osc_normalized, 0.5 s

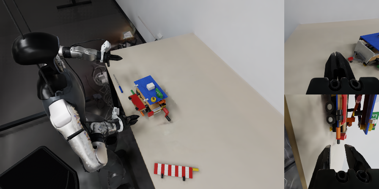R 278 -120 53, 93 16 -33, 34 -1 94, 25. L 323 227 167, 93 -20 -30, -21 -98 -1, 0. Camera 117 -545 792, 26 58 -77, 92 -40 0

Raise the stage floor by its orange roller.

[0.032, 0.061, -0.018, -0.050, -0.024, 0.064, 0.37, 0.001, 0.000, 0.005, -0.005, -0.003, 0.006, 1.00]
